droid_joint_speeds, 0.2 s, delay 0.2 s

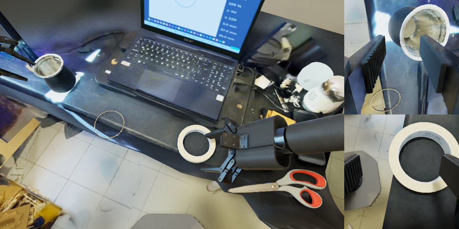R joints -61 64 56 -106 59 88 -35, 420 -109 65, 10 52 -85, 98 -18 0, 75. L joints -126 -89 107 -98 -14 113 -88, 612 346 141, 28 -13 -95, 86 -41 31, 37. Camera 307 -27 546, 41 0 -91, 0 -100 0

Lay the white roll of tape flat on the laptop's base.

[0.00, 0.01, 0.00, 0.01, 0.00, 0.00, 0.00, 0.00, 0.00, 0.00, 0.00, 0.00, 0.00, 0.00, 0.00, 0.49]
